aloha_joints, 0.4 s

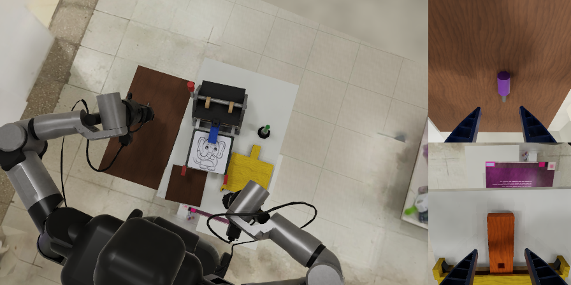R joints -104 -80 96 -135 86 -68 -20, 263 -195 41, -2 -1 -100, -10 99 0, 48. L joints -62 75 -49 -116 -111 -81 26, 431 255 59, 34 4 -94, -14 99 -1, 40. Camera 228 -119 1245, 16 8 -98, 41 -91 0
[-1.082, 1.317, -0.860, -2.022, -1.936, -1.421, 0.459, 0.39, -1.809, -1.403, 1.674, -2.361, 1.500, -1.179, -0.346, 0.47]

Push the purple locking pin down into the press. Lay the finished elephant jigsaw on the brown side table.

[-1.137, 1.341, -0.930, -2.022, -1.920, -1.390, 0.449, 0.39, -1.914, -1.396, 1.592, -2.267, 1.335, -1.281, -0.421, 0.59]
